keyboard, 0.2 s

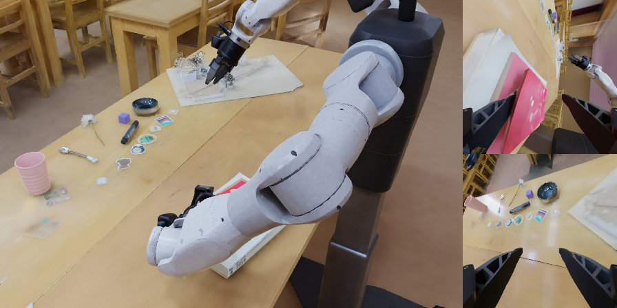R -60 674 1404, -56 81 -16, 33 39 86, 67. L -49 731 827, 18 37 91, 7 -93 37, 82. Camera 829, 0 57 82, 100 0 0

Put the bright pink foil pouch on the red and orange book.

R> a1 r2 z6 L> a17 r2 s17
